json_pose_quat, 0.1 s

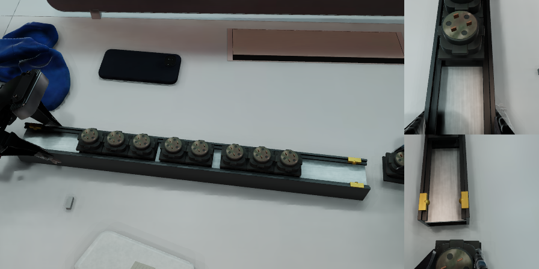R 419 -307 66, 12 69 -72, 98 -18 0, 33. L 465 245 38, -8 -73 -68, -99 11 0, 54. Camera 80 -13 593, 58 1 -81, 2 -100 0
{"right": {"position": [0.419, -0.307, 0.066], "rotation": [0.242, -0.711, -0.594, -0.287], "gripper": 0.033}, "left": {"position": [0.465, 0.245, 0.038], "rotation": [0.299, 0.613, -0.681, 0.267], "gripper": 0.054}}

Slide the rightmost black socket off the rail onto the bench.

{"right": {"position": [0.468, -0.288, 0.083], "rotation": [0.217, -0.766, -0.518, -0.312], "gripper": 0.017}, "left": {"position": [0.463, 0.256, 0.038], "rotation": [0.290, 0.622, -0.682, 0.253], "gripper": 0.013}}
